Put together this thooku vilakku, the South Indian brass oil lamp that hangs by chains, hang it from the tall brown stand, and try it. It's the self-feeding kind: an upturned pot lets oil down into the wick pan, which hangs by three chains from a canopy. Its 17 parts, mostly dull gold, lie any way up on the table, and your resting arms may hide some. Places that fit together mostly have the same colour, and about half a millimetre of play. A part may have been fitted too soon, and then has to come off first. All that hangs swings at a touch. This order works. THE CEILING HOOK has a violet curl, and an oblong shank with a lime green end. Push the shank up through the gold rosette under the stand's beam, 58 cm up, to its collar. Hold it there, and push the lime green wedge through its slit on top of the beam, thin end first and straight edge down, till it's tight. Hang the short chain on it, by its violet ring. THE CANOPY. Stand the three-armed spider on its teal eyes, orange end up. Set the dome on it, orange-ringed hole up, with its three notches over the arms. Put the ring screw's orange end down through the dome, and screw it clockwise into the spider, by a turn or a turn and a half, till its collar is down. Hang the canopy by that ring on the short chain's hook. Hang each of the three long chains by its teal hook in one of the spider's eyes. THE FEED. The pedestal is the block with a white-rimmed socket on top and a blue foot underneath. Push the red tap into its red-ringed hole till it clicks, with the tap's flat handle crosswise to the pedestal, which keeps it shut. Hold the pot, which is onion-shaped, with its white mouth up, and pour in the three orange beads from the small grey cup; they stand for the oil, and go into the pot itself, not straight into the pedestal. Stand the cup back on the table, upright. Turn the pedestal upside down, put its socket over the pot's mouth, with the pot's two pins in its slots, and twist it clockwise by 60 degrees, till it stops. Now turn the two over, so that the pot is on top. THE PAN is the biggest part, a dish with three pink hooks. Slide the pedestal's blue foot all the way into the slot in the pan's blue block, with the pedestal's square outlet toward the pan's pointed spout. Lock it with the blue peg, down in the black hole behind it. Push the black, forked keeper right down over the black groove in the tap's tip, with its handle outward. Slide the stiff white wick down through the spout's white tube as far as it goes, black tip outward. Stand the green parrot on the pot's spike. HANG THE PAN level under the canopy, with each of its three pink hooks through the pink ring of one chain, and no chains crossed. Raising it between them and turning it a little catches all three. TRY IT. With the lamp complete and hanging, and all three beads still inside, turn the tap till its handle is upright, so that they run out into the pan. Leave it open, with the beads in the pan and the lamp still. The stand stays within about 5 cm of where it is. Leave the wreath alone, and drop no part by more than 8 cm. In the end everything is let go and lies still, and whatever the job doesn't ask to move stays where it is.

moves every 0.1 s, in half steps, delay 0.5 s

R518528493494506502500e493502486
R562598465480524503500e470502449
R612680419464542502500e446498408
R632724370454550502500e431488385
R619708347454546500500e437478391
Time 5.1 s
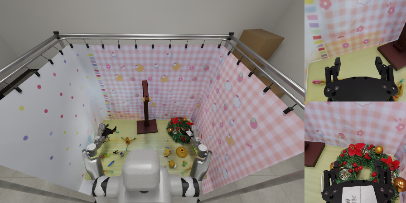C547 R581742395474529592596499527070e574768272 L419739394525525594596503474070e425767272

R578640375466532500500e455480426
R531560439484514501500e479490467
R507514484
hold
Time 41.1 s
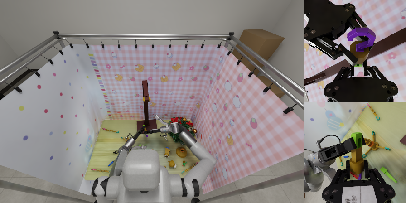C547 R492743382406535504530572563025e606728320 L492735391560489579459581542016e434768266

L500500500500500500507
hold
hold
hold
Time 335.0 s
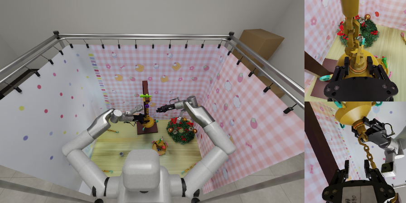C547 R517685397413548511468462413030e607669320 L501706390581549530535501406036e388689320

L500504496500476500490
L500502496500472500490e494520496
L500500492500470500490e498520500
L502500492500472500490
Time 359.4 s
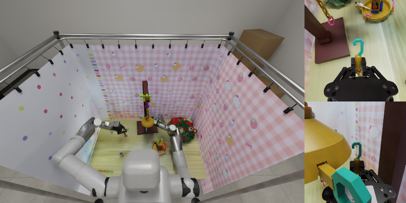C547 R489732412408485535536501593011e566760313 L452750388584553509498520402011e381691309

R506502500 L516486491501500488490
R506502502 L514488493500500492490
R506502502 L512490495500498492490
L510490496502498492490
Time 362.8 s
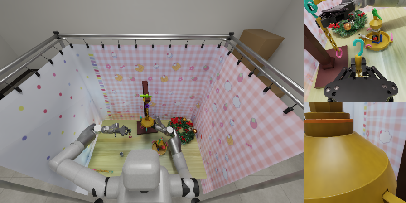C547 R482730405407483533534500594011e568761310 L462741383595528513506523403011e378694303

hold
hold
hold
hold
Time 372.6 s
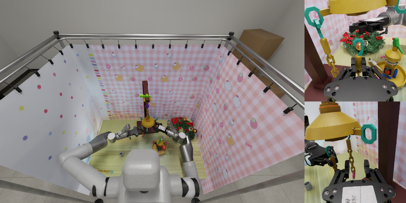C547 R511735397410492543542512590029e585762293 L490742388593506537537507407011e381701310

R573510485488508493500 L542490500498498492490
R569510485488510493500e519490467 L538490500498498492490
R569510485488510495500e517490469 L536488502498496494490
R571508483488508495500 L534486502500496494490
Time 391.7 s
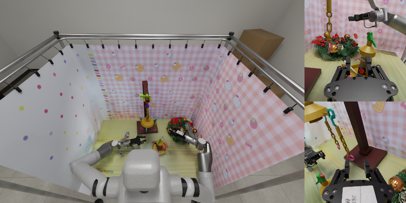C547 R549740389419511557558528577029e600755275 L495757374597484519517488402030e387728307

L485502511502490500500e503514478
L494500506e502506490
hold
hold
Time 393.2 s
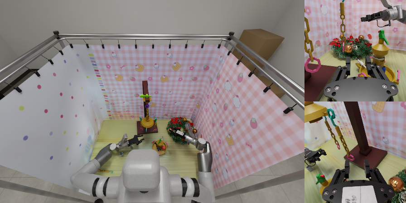C547 R549740389419511557558528577029e600755275 L489758377593483532532497405030e389740292

L466520456499500516500e497502436
L458524454499500520500e497496434
L452532454499500524500e497492432
L444536451499500526500e497486430
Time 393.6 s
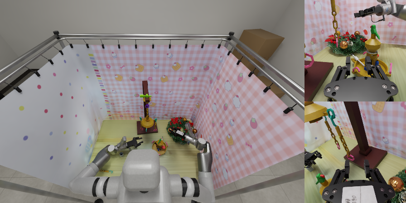C547 R549740389419511557558528577029e600755275 L487760370595487530530500405030e389742284

L438540449497500530500e497480428
L432544445492498536500e495472428
L424544443492498538500e495464430
L419546440492500540500e495460434
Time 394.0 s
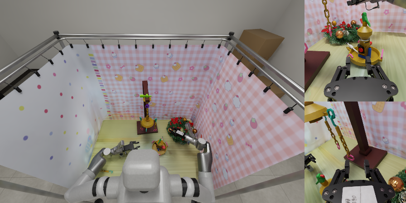C547 R549740389419511557558528577029e600755275 L480765362596500529529504404030e388742271

L415546440490500544500e497456440
L411540438488500546500e496450444
L409534436486502545500e496446450
L407528436486502545500e496444456
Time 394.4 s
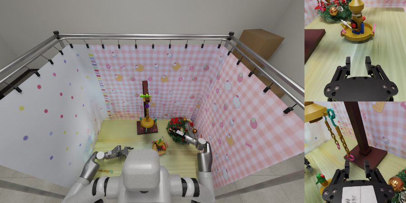C547 R549740389419511557558528577029e600755275 L469772353594520529528507404030e388739259

L409520440486502543500e496444462
L412514442486502543500e497444468
L416508446486502541500e497446474
L424502451486504537500e497448480
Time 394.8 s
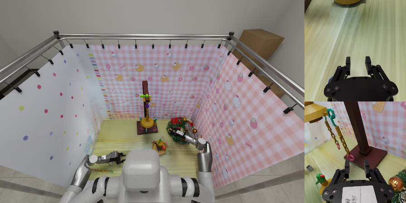C547 R549740389419511557558528577029e600755275 L449783339581554525524509403030e387729245

L432498457489504534500e497454486
L440494463491504532500e499458488
L449490470491504526500e498464492
L463490476493502520500e498472496
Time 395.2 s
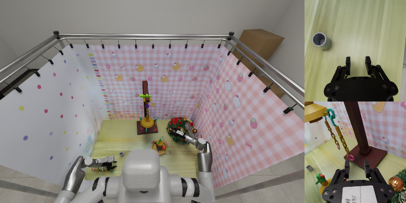C547 R549740389419511557558528577029e600755275 L429787327559579518521506402030e386718238

L473494485495502514500e498480498
L486496489498502508500e498488500
L494498496e498494500
hold
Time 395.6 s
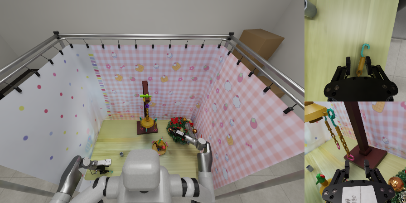C547 R549740389419511557558528577029e600755275 L415787319539591510518503402030e386710235

hold
hold
hold
L506516504
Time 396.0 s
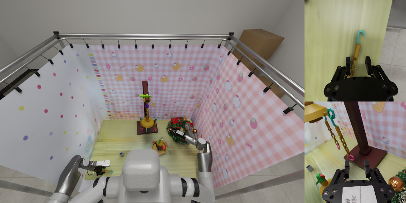C547 R549740389419511557558528577029e600755275 L410786316531595507517502401030e386706234

L512532505
L516538501
L514536501496502500500
L512532501e493518514
L510532500e498522508
L508518502
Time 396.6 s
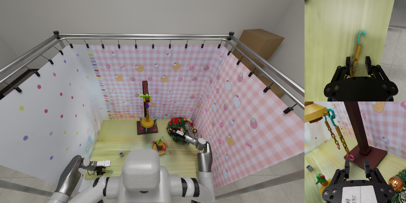C547 R549740389419511557558528577029e600755275 L411788316531595508517503401030e385706235

L502506502
L500500502502500500475
L500500500502500500475
L502500500500500500485
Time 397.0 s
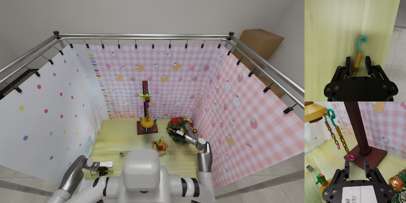C547 R549740389419511557558528577029e600755275 L413795317530595506516501401030e383707238

L502500500500500500495
L502500500500500500495
L500500500500500500495
L500464500
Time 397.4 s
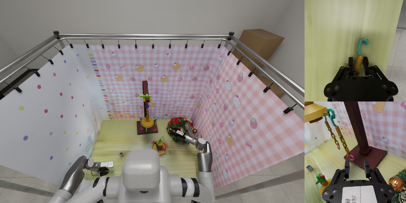C547 R549740389419511557558528577029e600755275 L414796317531595506516501401016e383708238

L500430500
L498450504
L498484504
hold
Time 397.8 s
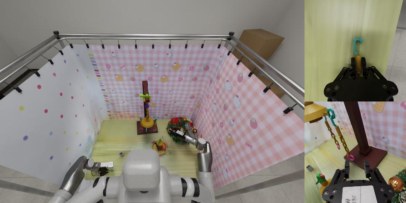C547 R549740389419511557558528577029e600755275 L414796317531595506516501401011e384708238

hold
hold
hold
hold
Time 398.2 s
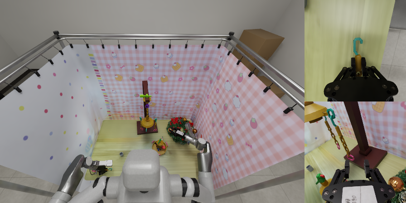C547 R549740389419511557558528577029e600755275 L414788317531595507516502401011e385708235

hold
L518488505511498488490
L536474510523498477490
L539468514529496471490
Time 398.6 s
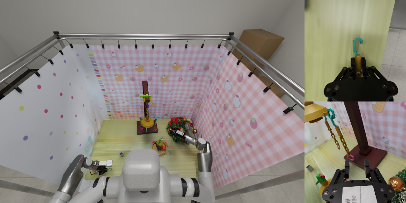C547 R549740389419511557558528577029e600755275 L414788317531595507516502401011e386709235

L539468516527494471490
L539470516527494471490e544510460
L543470516527494471490e544510464
L543472516525492471490
L545468520525492471490
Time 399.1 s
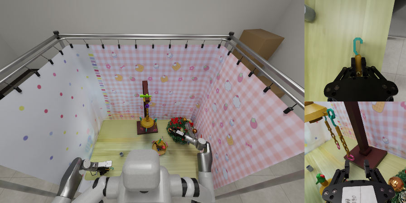C547 R549740389419511557558528577029e600755275 L419784318541590516517510402011e390710230

L549468526525492469490
L553466532525492469490
L554468536521492471490
L554470540519492473490
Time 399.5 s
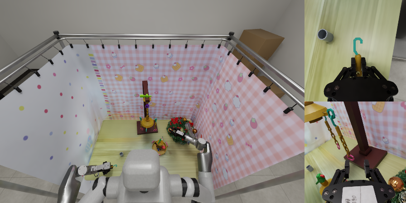C547 R549740389419511557558528577029e600755275 L428777321558574534524524406011e399714221

L545476532515494479490
L543476534513494481490
L548472544513492479490
L552472546513492477490
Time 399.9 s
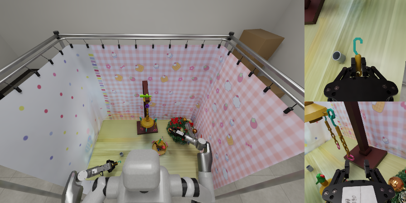C547 R549740389419511557558528577029e600755275 L439771327569553549536534413011e406718218

L552472546511492476490
L552472546511490478490
L552470548511490478490
L537478532507494484490
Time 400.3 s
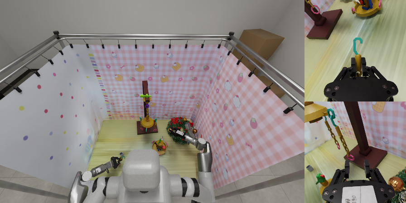C547 R549740389419511557558528577029e600755275 L448766334573536558546536419011e408725219

L535478534507494486490
L542472544509492482490
L552464548511490478490
L535476534507494484490
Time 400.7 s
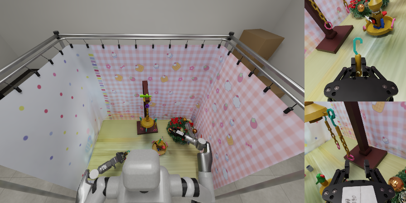C547 R549740389419511557558528577029e600755275 L458760344573520565557534425011e410733222

L540468536507492480490
L552456552509486472490
L556446551509488470490
L546450540509490474490
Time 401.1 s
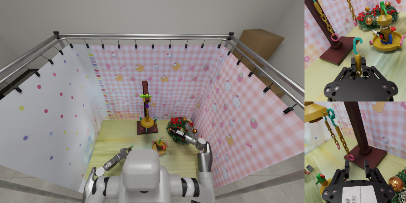C547 R549740389419511557558528577029e600755275 L466755352571508570565531431011e414741226

L539456534509492478490
L535460530507492480490
L529464525505494482490
L527466521505494482490
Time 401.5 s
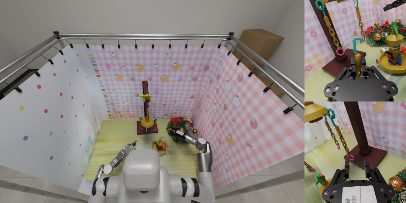C547 R549740389419511557558528577029e600755275 L475748360565493576575523438011e421749231

L523468521505494486490
L523470519505494486490
L521472519505494486490e507514522
L521474517505496486490e499514524
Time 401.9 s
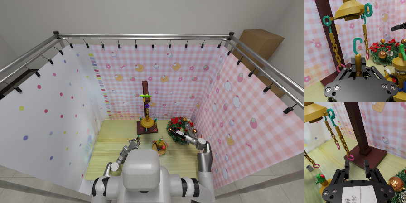C547 R549740389419511557558528577029e600755275 L482740367558480579581515443011e430756236

L523474513505498488490
L521474515505496488490
L512484511502498494490
L504494504e488504509
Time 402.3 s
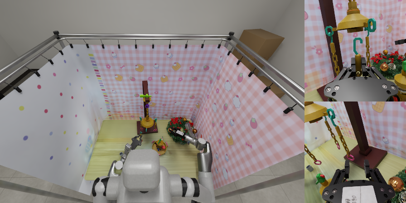C547 R549740389419511557558528577029e600755275 L486734371552472581585507448011e437760240

Le484502505
L502498498
hold
hold
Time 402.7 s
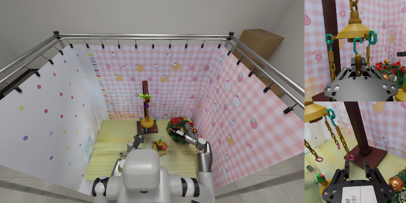C547 R549740389419511557558528577029e600755275 L490729374547466581587502450011e439762243

hold
hold
hold
hold
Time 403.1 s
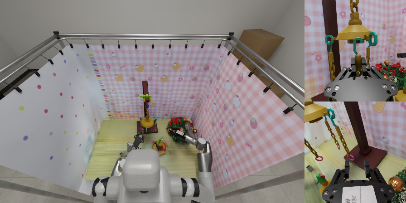C547 R549740389419511557558528577029e600755275 L490729374547466581587501450011e438762244

L512498499502492498490
L524496495502486496490
L532500493500492494490e504500500
L528502495e481504511
L528502493
L522502495
L512502497
L508506498e477502511
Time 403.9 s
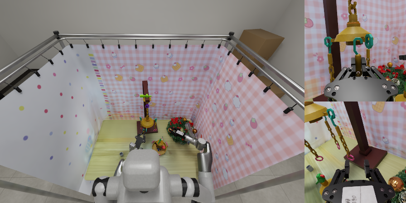C547 R549740389419511557558528577029e600755275 L493728374542464584590501456011e441762244

L506510498e471504513
L506514498
L498514500
L496510502
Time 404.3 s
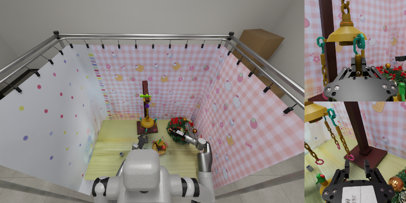C547 R549740389419511557558528577029e600755275 L498728373542464584590501456011e439763245

L498506502
Le490500504
Le490500504
hold
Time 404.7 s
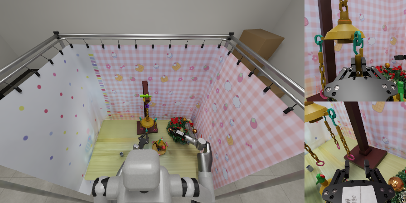C547 R549740389419511557558528577029e600755275 L499730372541464584590500456011e436763246

hold
hold
hold
hold
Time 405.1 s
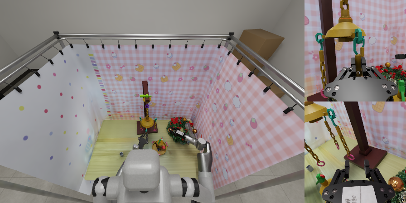C547 R549740389419511557558528577029e600755275 L498730373541464584590500456011e435763247

hold
hold
hold
hold
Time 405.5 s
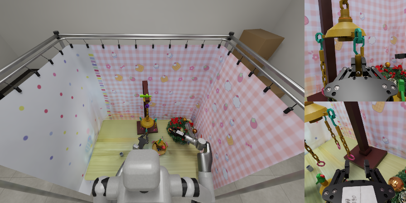C547 R549740389419511557558528577029e600755275 L498731373541464584590501456011e434763247

hold
hold
hold
hold
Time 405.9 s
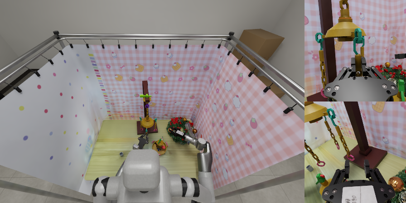C547 R549740389419511557558528577029e600755275 L498731373541464584590500456011e434763247

hold
hold
hold
hold
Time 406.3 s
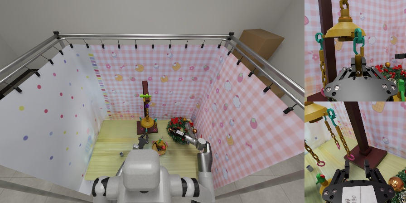C547 R549740389419511557558528577029e600755275 L498731373541464584590500456011e434763247

hold
hold
hold
hold
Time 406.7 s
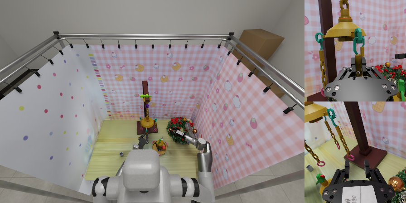C547 R549740389419511557558528577029e600755275 L498731373541464584590500456011e434763247

hold
hold
hold
hold
hold
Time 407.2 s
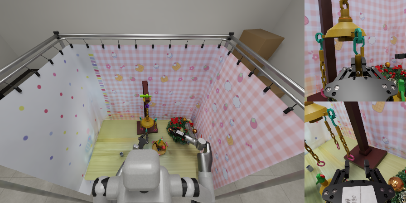C547 R549740389419511557558528577029e600755275 L498731373541464584590500456011e434763247

hold
hold
hold
hold
hold
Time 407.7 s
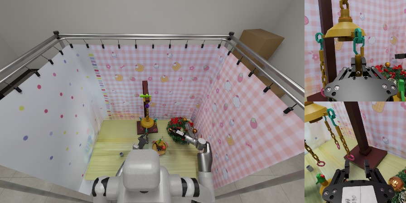C547 R549740389419511557558528577029e600755275 L498731373541464584590500456011e434763247

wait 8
L500500500500500500520
L500500500500500500520
L500500500500500500516
hold
hold
hold
hold
hold
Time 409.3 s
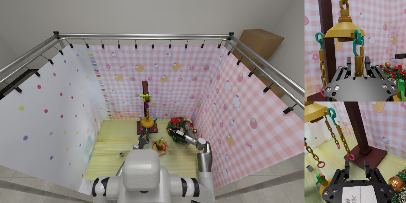C547 R549740389419511557558528577029e600755275 L498731373541464584590500456028e434763247

hold
hold
hold
hold
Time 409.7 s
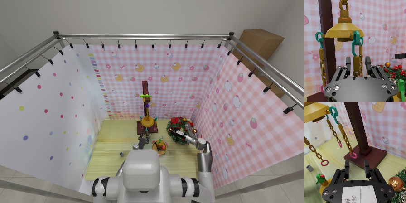C547 R549740389419511557558528577029e600755275 L498731373541464584590500456030e434763247

hold
hold
hold
hold
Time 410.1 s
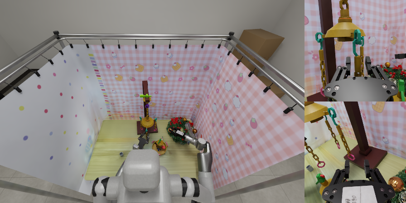C547 R549740389419511557558528577029e600755275 L498731373541464584590500456030e434763247

hold
hold
hold
hold
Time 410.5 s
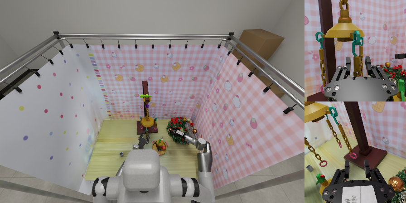C547 R549740389419511557558528577029e600755275 L498731373541464584590500456030e434763247

hold
hold
hold
hold
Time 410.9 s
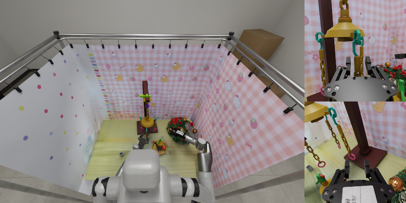C547 R549740389419511557558528577029e600755275 L498731373541464584590500456030e434763247

hold
hold
hold
hold
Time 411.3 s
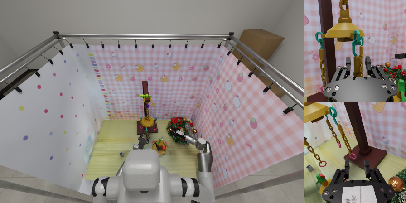C547 R549740389419511557558528577029e600755275 L498731373541464584590500456030e434763247

hold
hold
hold
hold
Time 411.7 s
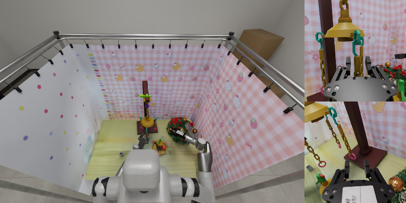C547 R549740389419511557558528577029e600755275 L498731373541464584590500456030e434763247

hold
hold
hold
hold
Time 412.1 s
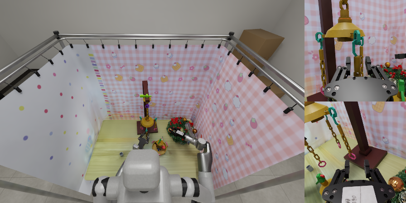C547 R549740389419511557558528577029e600755275 L498731373541464584590500456030e434763247

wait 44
R503522480510496498532 L491510486
R508544460520492499532 L481518471498500500500
R512562450520492499522 L476526465
R507546466512496501505 L483518475
R492540466506496494500 L478536499490496500500
R478540455511492488500 L469552517482494499500
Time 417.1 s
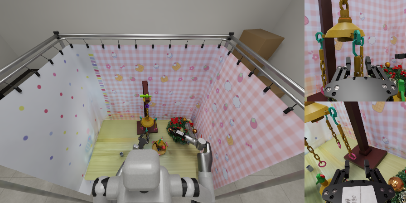C547 R548740388418510557557526578035e600755274 L498731372541464583590500456030e434763246

R472544445511488486500e512482462 L465564520480494499500
R482530465506492492500e517480475 L477540513488496499500
R473530473499492488500 L477544511488496499500
R459532470497488482500 L467556515484494497500
